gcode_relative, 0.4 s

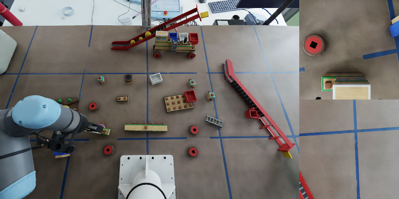R 435 -814 213, 0 10 -100, -4 -99 -10, 88. L 252 258 104, -2 1 -100, 25 97 0, 84. Camera 184 -5 699, 32 -2 -95, -3 -100 1

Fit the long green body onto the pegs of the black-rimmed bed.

T2 G91 G1 X3.0 Y-49.0 Z6.3 A-2.1 B2.6 C-25.6 S43.7
